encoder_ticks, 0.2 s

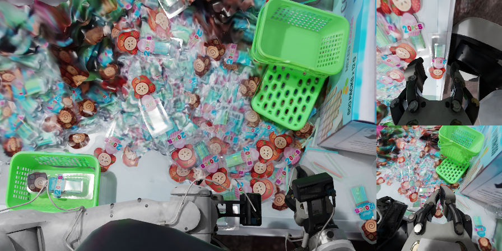R joints -109 -58 84 -117 -68 -15 18, 376 -165 193, 75 52 -41, 57 -82 0, 0. L joints 73 -82 -30 -95 79 -10 -78, 229 -39 59, 9 -20 -98, -93 -37 -1, 59. Camera 194 6 1129, 20 8 -98, 37 -93 0
805,1389,3000,719,1275,1876,2254,0,2882,1112,1703,970,2946,1938,1159,59

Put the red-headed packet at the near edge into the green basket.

805,1389,3000,719,1275,1876,2254,0,2898,1146,1704,966,2950,1935,1190,60
